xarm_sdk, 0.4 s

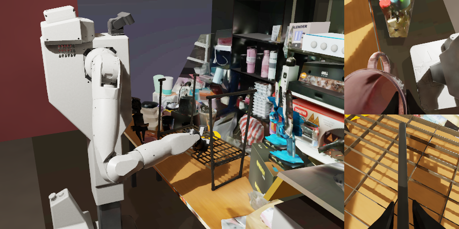R 508 -173 148, 60 51 -62, 65 -76 1, 22. L 214 5 165, -2 -58 -81, -98 17 -10, 9. Camera -277 -1634 946, 36 87 -34, 93 -38 0
right.set_servo_cartesian([507.5, -172.8, 147.7, 179.1, -51.7, 41.5])
right.set_gripper_position(212)
left.set_servo_cartesian([213.8, 5.0, 165.0, -172.9, -34.8, -104.1])
left.set_gripper_position(84)

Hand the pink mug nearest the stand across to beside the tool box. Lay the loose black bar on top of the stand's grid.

right.set_servo_cartesian([496.5, -175.8, 175.0, 179.5, -51.5, 42.0])
right.set_gripper_position(350)
left.set_gripper_position(0)
